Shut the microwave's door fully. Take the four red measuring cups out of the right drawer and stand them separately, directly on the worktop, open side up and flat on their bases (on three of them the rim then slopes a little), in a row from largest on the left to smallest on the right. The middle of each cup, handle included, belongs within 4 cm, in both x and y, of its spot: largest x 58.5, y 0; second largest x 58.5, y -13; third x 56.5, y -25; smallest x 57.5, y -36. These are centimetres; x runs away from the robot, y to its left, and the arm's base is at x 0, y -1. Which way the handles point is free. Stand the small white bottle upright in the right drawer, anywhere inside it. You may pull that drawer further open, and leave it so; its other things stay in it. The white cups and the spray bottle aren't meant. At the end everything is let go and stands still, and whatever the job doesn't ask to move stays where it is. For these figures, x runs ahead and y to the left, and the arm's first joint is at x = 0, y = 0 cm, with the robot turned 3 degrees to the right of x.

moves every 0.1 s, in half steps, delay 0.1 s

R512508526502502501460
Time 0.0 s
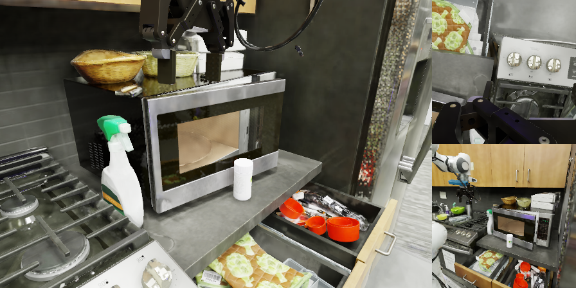C522 R495518339495599489446489416087e608439298

R525516552505502503460
R546528596510504508460
R562536629513506511460
R577542648517506512460
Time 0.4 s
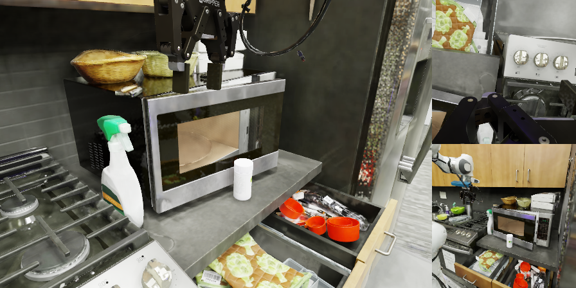C522 R497521346493599491444489418061e609439298

R584542653517506512460
R584542651519504512470
R583542649519504512479
R581542647519504512489
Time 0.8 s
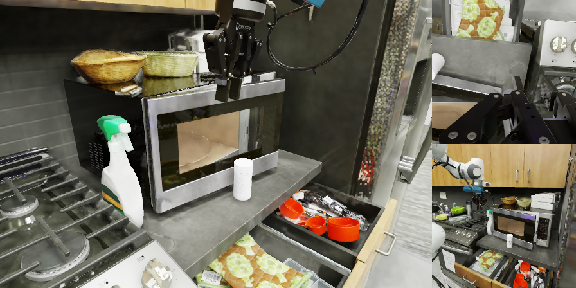C522 R508528370487599498441491420023e611439299

R581542647519504512500
R577542650519504510500
R574544653519504510500
R567548657518504508500
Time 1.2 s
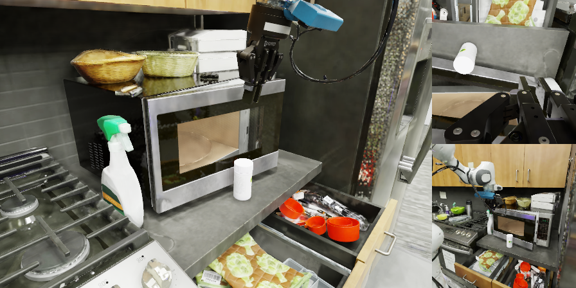C522 R521534391481598507438493422016e612439301

R562550662516504508500
R551550661516504508500
R543548660514504509500
R522540653513504509500
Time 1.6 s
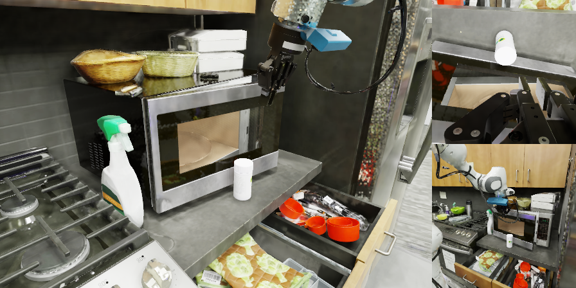C522 R532541413477596516435497424016e608439308

R509534648513504509500
R486524631512502507500
R472518616510502506500
R459510594507500504500
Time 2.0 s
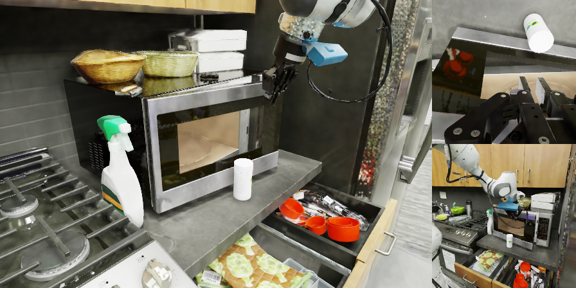C522 R535545431474594522433499426016e601441318

R451506580505498503500
R449502570
R445500563
R442500557
